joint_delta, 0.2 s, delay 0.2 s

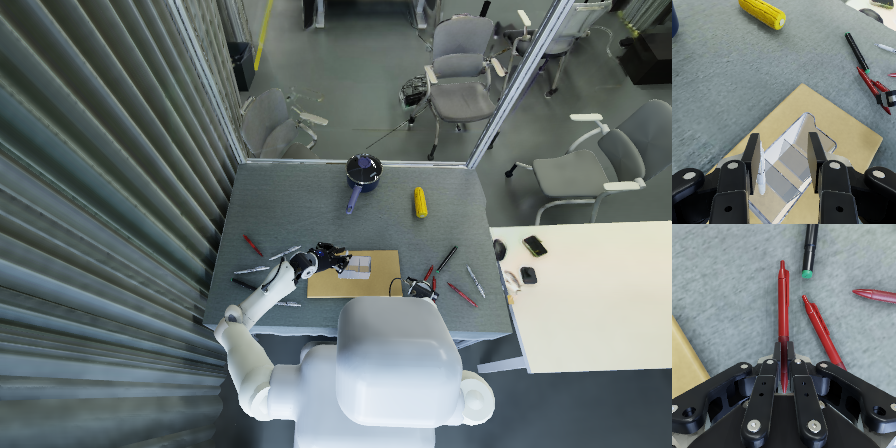R joints -5 -4 12 -89 83 43 65, 385 -267 27, 42 -26 -87, -53 -85 0, 9. L joints -32 28 -45 -101 -34 0 -49, 440 42 206, 45 -66 -61, -76 -64 14, 37. Camera 2 47 1259, 47 3 -88, 3 -100 -2

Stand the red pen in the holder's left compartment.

R588460482378426388406491 L498470507471526546475502
